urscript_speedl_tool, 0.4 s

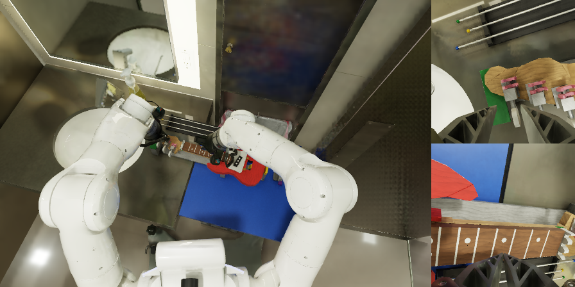R -24 957 449, -38 90 21, -92 -40 4, 0. L -212 935 495, 3 96 29, 85 12 -50, 25. Camera 1083, 1 90 44, 100 -1 0

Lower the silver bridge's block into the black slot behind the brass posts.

speedl(in_tool([0.086, -0.097, -0.046, 0.46, -0.14, 0.10]), a=5) # right
rq_move(255) # right
speedl(in_tool([-0.015, 0.002, -0.049, 0.14, 0.12, 0.40]), a=5) # left
rq_move(169) # left
